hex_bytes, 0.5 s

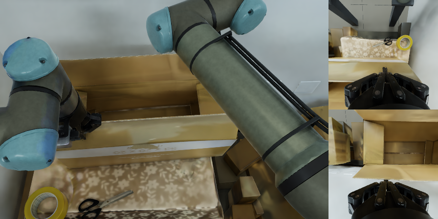R 91 604 577, -1 99 10, -100 0 -9, 0. L -208 627 322, -1 100 10, -100 0 -9, 0. Camera 905, 0 85 53, 100 0 0

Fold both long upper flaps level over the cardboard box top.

B668048E7800800800FEB6467FFA4F800800800FFF
